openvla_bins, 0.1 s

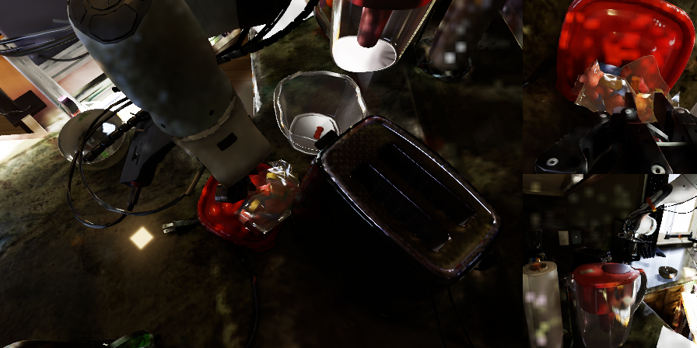R -19 7 535, 23 38 89, 14 -92 36, 25. Camera 568, 0 -46 -89

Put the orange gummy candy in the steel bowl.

129 129 133 130 128 128 70
